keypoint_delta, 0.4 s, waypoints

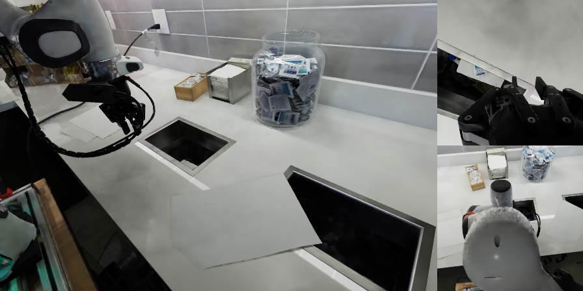R -298 331 540, -1 100 1, -96 -1 27, 37. Camera 404, -6 61 79, 99 11 0

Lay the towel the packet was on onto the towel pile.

R628500413490499470513500526
